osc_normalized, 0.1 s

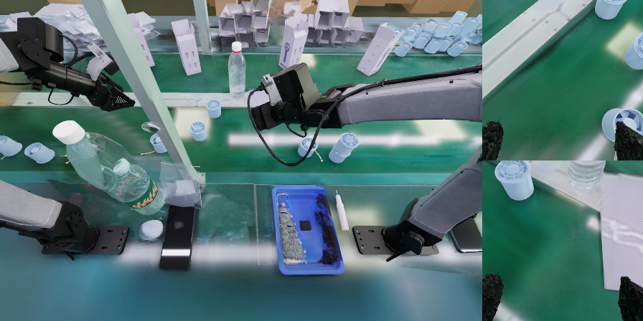R 358 -68 122, 64 41 -65, 53 -85 -1, 80. L 381 351 163, 44 -49 -75, -74 -68 1, 79. Camera -84 3 556, 52 0 -85, 0 -100 0

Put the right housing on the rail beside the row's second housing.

[0.064, 0.145, -0.056, 0.025, -0.038, 0.051, -0.69, 0.000, 0.000, 0.000, 0.000, 0.000, 0.000, -0.71]
